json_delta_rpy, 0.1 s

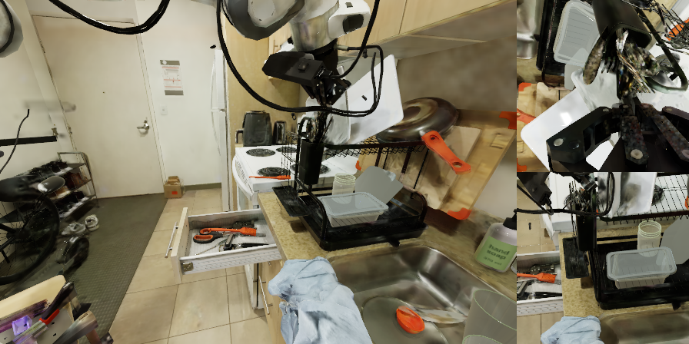R 711 -293 409, 63 4 -78, 20 96 21, 5. Camera 203 -505 432, 71 61 -35, 66 -75 1

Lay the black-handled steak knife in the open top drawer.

{"arm": {"position": {"x": 0.2, "y": 0.3, "z": -0.2}, "grip": 0.00}}
